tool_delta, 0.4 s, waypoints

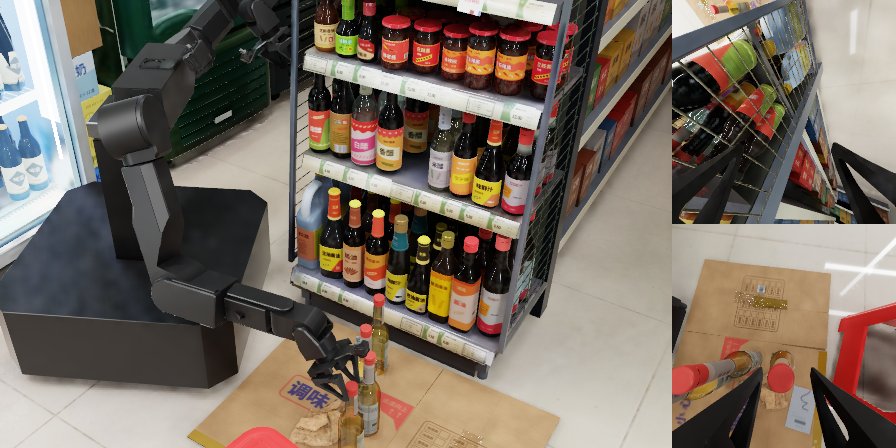R 29 1219 1161, 50 83 -25, -42 -1 -91, 55. L -120 805 1933, 55 83 -7, -50 39 77, 99. Camera 1467, 0 56 83, 100 0 0

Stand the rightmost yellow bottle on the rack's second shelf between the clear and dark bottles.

R496497504500504500502
